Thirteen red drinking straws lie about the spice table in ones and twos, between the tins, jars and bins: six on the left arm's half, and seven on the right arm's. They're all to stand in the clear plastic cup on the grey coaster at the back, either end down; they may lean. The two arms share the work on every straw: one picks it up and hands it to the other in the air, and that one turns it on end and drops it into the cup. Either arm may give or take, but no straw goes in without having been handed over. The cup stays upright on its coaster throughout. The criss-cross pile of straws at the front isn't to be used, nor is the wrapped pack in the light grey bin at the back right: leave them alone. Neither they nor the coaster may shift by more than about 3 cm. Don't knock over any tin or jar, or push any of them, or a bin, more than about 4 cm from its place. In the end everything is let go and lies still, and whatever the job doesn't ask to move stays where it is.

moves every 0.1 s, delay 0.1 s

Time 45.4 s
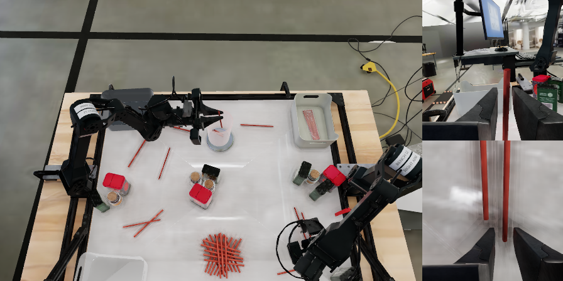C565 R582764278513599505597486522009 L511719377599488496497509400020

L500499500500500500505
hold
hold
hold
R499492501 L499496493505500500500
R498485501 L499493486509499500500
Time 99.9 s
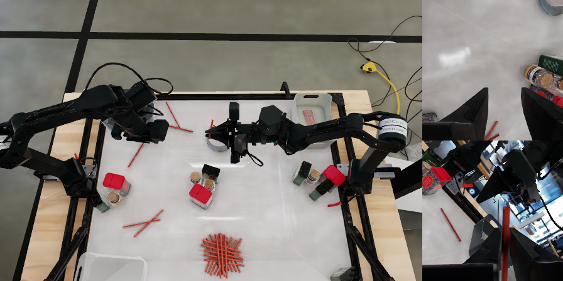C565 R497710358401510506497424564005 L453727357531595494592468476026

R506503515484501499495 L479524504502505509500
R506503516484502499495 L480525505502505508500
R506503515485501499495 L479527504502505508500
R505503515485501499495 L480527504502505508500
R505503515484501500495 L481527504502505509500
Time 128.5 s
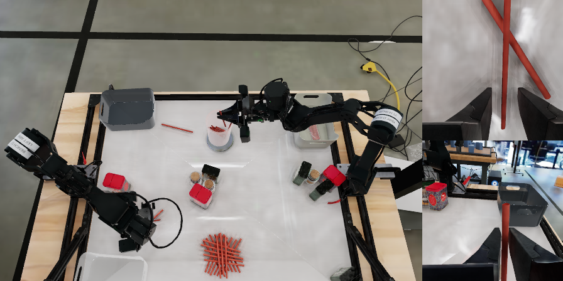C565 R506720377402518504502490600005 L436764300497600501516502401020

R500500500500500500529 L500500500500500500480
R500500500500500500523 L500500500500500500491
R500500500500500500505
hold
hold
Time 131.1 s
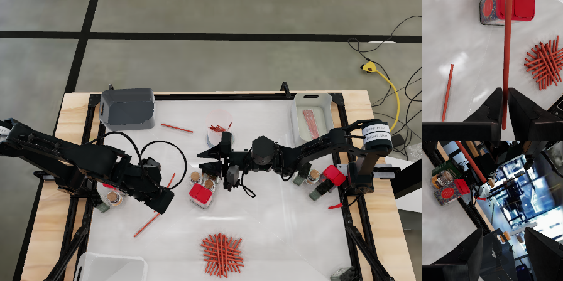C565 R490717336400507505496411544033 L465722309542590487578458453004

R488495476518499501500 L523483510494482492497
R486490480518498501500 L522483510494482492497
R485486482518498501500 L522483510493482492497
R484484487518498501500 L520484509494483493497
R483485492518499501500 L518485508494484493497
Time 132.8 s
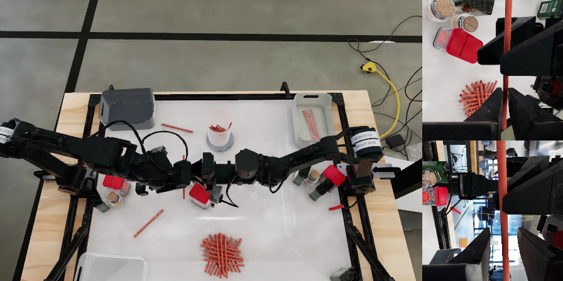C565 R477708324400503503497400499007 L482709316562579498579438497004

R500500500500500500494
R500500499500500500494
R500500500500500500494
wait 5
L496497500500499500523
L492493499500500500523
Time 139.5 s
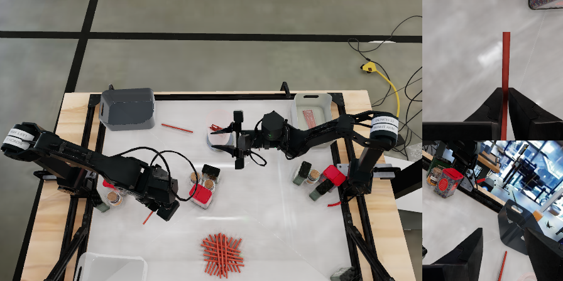C565 R500721355401512507498439579033 L460739313516599494581483444004

R494496477515499501500 L516476515497491492497
R495497480513499501500 L514478513497492493497
R494496480513499501500 L513480513497492494497
R493496477515499501500 L516477517497491492497
R494496480514499501500 L513481514497493493497
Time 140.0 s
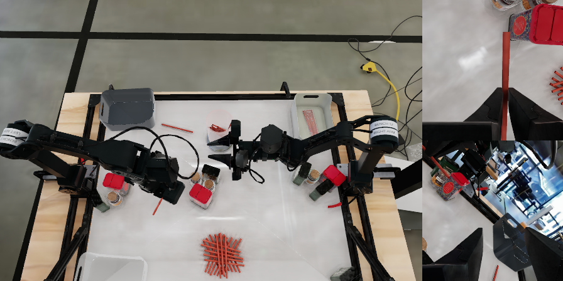C565 R497719345401510506497425566033 L466730319527596493585472456004

R494496481514499501500 L514481514497493493497
R491495477516499501500 L517479517496491492497
R493496480513499501500 L515482515497492493497
R492494481514499501500 L514483514497491493497
R490493480517499501500 L516481516497490492497
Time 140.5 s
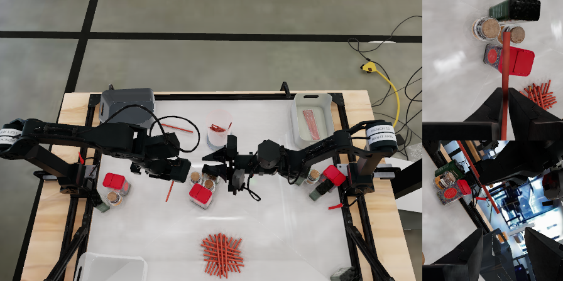C565 R493717334400507506497410543033 L474720327541591492586459471004

R492494483513499501500 L512486513497493494497
R491492488513499501500 L511487511497493493497
R487486487517499501500 L513486513496490491497
R484484487522498501500 L516483515496488489497
R483485491521498501500 L516484513496487489497
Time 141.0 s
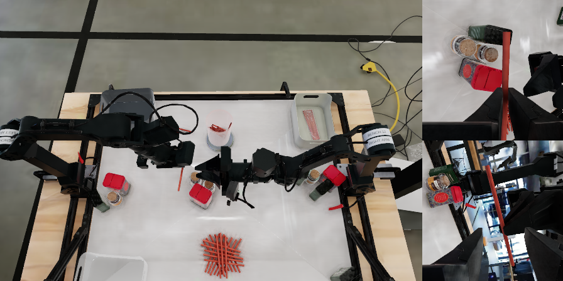C565 R487711326400504504497401513033 L482712334555583495583445490004

R485488497514499501500 L513487508497491492497
R487491498508499500500 L511490505498495496497
R493495500 L506494502
R497498500 L502498500
hold
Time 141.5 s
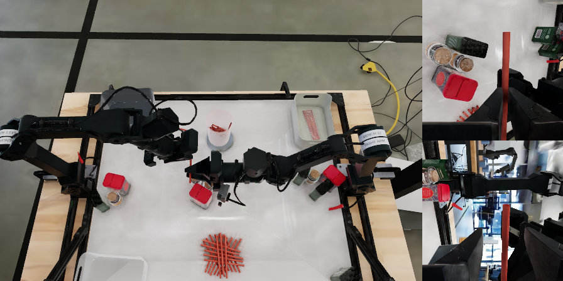C565 R482707325400503503497400499033 L486708336561579498579439498004

hold
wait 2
R500500500500500500466
R500500499500500500466
R500500500500500500479
R500500500500500500494
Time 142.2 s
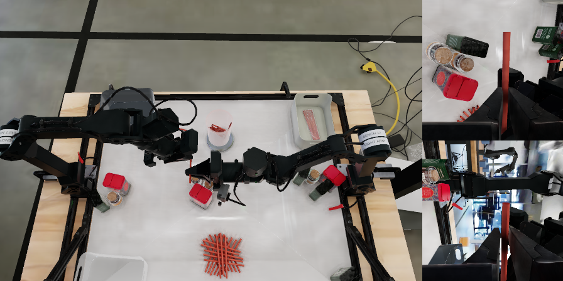C565 R482708326400503503497400499006 L486709336561579498579439498004

R500500500500500501495
R500500500500500500495
hold
hold
hold
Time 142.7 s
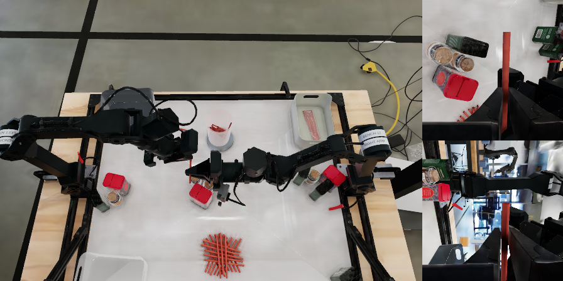C565 R482708326400503503497400499005 L486709336561579498579439498004

hold
L497497501500500500523
L493492501500500499523
R502500502497500500495 L488495507501504501518
R505500505494501500495 L484499513503509502500
R509499510490501500495 L483507519505515504500
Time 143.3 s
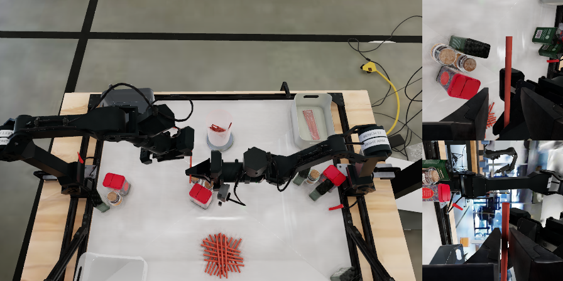C565 R483708326400503503497400503005 L482707339560580496580440493026

R512500513487501499495 L484511521507518505500
R513500517485501499495 L487513522507519505500
R512500518485501499495 L489514522507519505500
R510502519485501499495 L490515522507519505500
R509501520485502499495 L491516522507519505500
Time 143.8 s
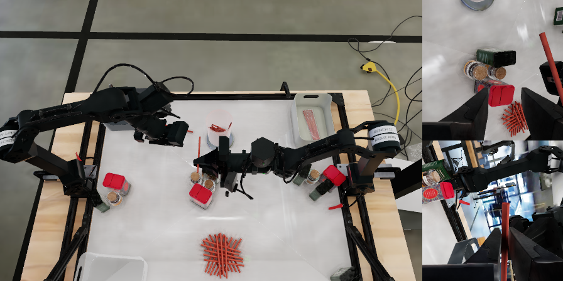C565 R489707334400505505497404527005 L476713350550585487577449462026

R509501519485502499495 L492517521507520505500
R509503519485501498495 L492517521507520505500
R509503519485501498495 L493519521507520505500
R508504519485501499495 L493519521507519505500
R508504519485501499495 L494519521506519505500
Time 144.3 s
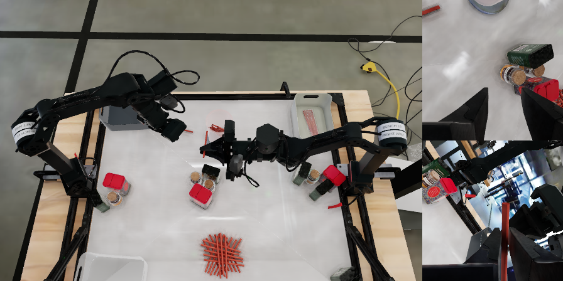C565 R493708344401508507496414551005 L472723361537591481563461433026

R508504519485501499495 L494519522507519505500
R507503519485501499495 L495519522507519504500
R507503520485501499495 L495520521507519505500
R507504519485501499495 L496521521507519505500
R507505520485501499495 L496521520507520505500
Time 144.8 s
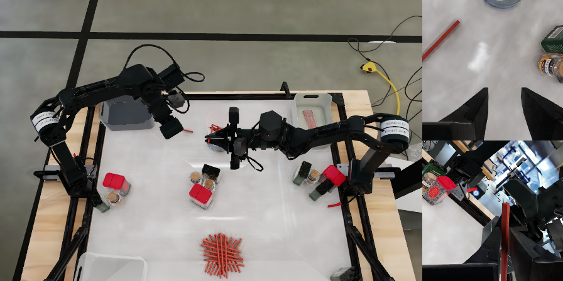C565 R497710354401511507497431572005 L469733371523595481539473412026

R507506520485501499495 L496521520507519505500
R507505519485501499495 L496521520507519505500
R507505519486502499495 L496523519507519505500
R507507519485501498495 L497523520507519505500
R506507519485501498495 L497523519507520505500
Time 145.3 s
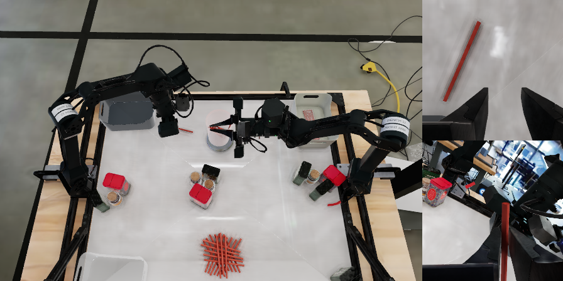C565 R501712364401513507499451587005 L467744381510599486509485401026

R506507519485501499495 L497524517507519505500
R506508518485501499495 L497525515507519506500
R506507517486501499495 L497524513507518505500
R504505511491501499495 L498515509504512503500
R504505509492501499495 L499512507503508502500
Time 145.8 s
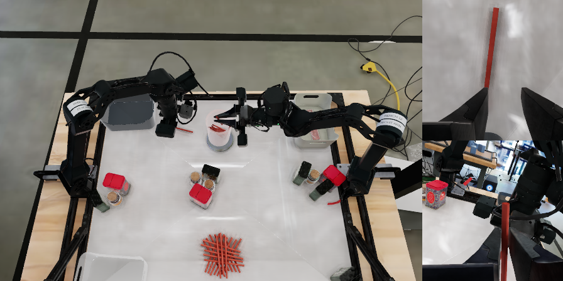C565 R504715372401516506501472596005 L466754387500600495481495402026

R503506508492500499495 L499513505503506502500
R504506509492501500495 L498514504502507502500
R503505507494501500495 L499511504502506501500
R502504504497500499495 L500505502501503500500
R501504502497500499495 L500505501
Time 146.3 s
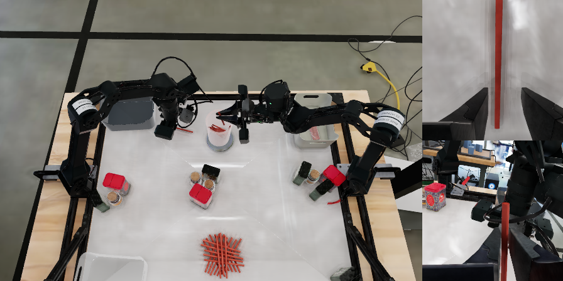C565 R505718376402517505502484599005 L466760389497600498470498405026

R501504502497500500495 L500506501
R501503502497500500495 L499506501
R502504502497500500495 L500505501
R502504502497500499495 L499505501
R502505502497500499495 L500505500
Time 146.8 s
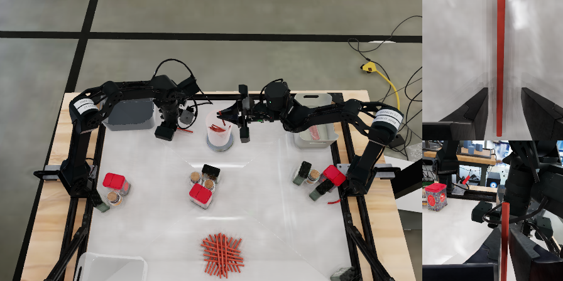C565 R506719376402517504502488599005 L466763389497600498471498404026

R501504501497500499495 L500504500
L500503500
L499502500
hold
hold
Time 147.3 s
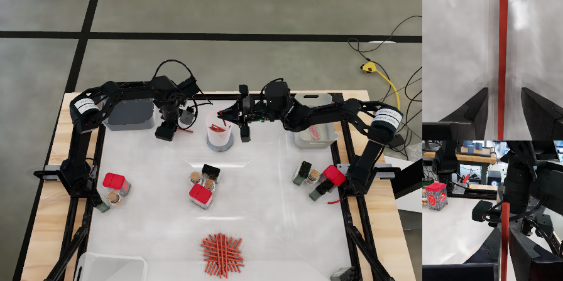C565 R506720377402518504503490599005 L466763390498600499471498404026

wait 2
R500500500500500500529 L500501500500500501474
R500501500500500500529 L499501499500500501474
R500500500500500500523 L499501499499500500486
R500500500500500500505 L499501499
hold
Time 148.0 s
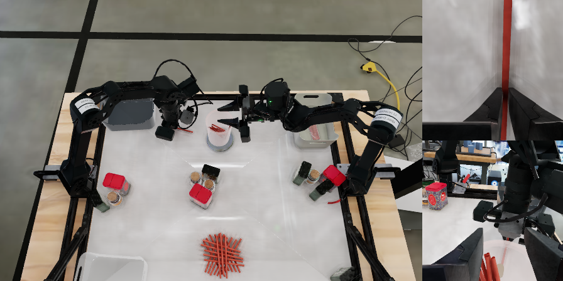C565 R506720377402518504502490600033 L466763390498600499471498404004

hold
hold
R499499497504500501500 L500494499
R498498494509499501500 L501486498
R497497491515499501500 L503477495502505498497
R497497489519499501500 L506470493505511494497
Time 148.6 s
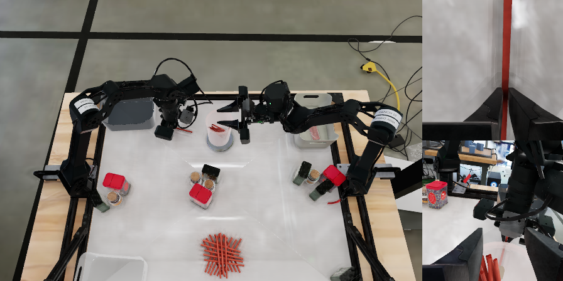C565 R506720375402517504501480598033 L466759389497600499470498405004

R497497487520499502500 L508469491506516492497
R496497486519498502500 L508469489506518492497
R496497485519499501500 L509470486506518491497
R496497484520499501500 L510470484507518491497
R496498483520499501500 L511471482507518491497
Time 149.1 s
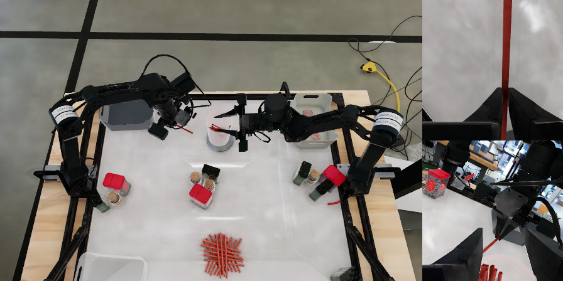C565 R503719367401514506499448586033 L470745383513599507444513418004

R495498482520498502500 L511471481507518491497
R495497481520498502500 L511471479507518491497
R495497481520499501500 L512470478507518491497
R495499480519499501500 L513472478506518491497
R494498480519499501500 L513472477506518491497
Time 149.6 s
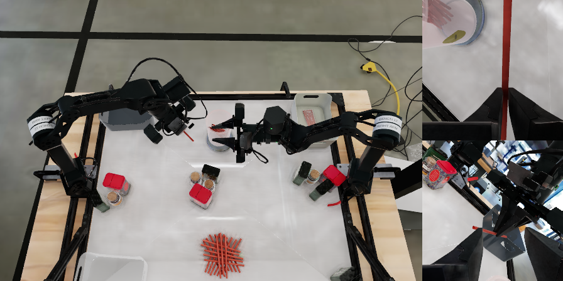C565 R501717359401510506497425566033 L475732374529595511426530439004

R497499488512499501500 L508482486504511494497
R496499488512499501500 L508483485504511495497
R495498483515499501500 L511478481505513493497
R496498486512499500500 L510481484504511494497
R495498486513499500500 L510482484504512494497
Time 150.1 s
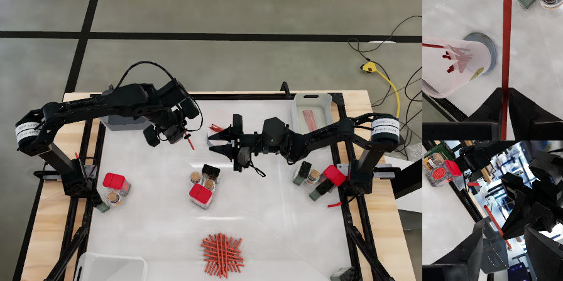C565 R499717351400507505496411544033 L481722364542590509418542461004

R492495482515499501500 L512481481505514493497
R493496486512499502500 L509484485505511494497
R492491489512499502500 L508486487505511494497
R488486487515499501500 L509484485505514492497
R484483486520499501500 L513483483506517491497
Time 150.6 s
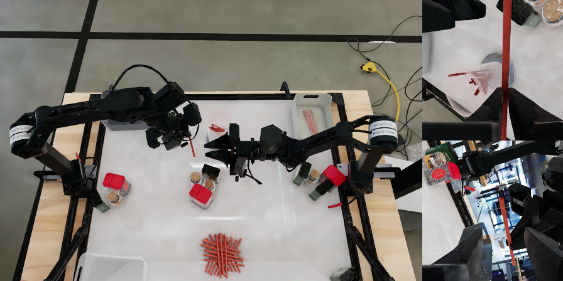C565 R495714344400505504496403524033 L485715357553585505417553480004

R483484492520499502500 L514484486506516492497
R485487497514499501500 L513486491504511495497
R487489499508499501500 L511487496503506496497
R493494501 L506494499
R498498501 L502497500
